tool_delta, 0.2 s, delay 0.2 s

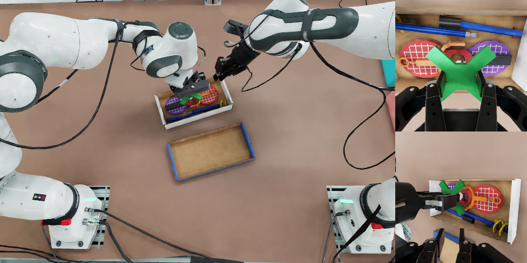R 41 842 499, -59 79 -19, 75 62 23, 26. L -78 953 499, -1 100 -3, -95 -2 -31, 50. Camera 1036, -4 94 33, 100 4 0

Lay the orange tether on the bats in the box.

R500501501500500500501 L499495505501499501460
